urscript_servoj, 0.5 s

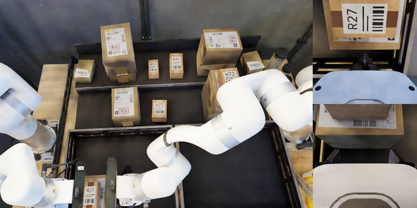R joints 195 -52 -175 103 -41 21 51, -236 199 81, -1 57 -82, 100 1 -1, 82. L joints -37 -26 -23 16 -6 35 -53, -246 361 102, 0 -12 -99, -100 -1 0, 0. Camera -321 50 988, 43 0 -90, -4 -100 -2
servoj([3.3983, -0.8996, -3.0614, 1.7995, -0.7153, 0.3683, 0.8902]) # right
rq_move(18) # right
servoj([-0.6483, -0.4474, -0.4000, 0.2804, -0.1075, 0.6099, -0.9283]) # left
rq_move(255) # left

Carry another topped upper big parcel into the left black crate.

servoj([3.1870, -0.3101, -2.9223, 1.2256, -0.5431, 0.3959, 0.7116]) # right
rq_move(21) # right
servoj([-0.5739, -0.6764, -0.2267, 0.4921, -0.0398, 1.0109, -0.7536]) # left
